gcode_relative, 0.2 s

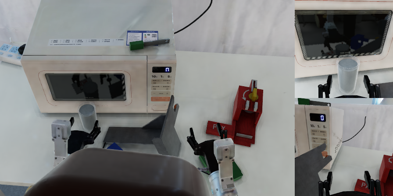R 517 -145 116, 97 22 -2, 22 -97 8, 71. L 547 220 67, 99 -7 -15, -7 -100 0, 71. Camera -46 -22 939, 63 5 -78, 8 -100 0

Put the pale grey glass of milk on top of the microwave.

T2 G91 G1 X11.9 Y-0.7 Z-2.3
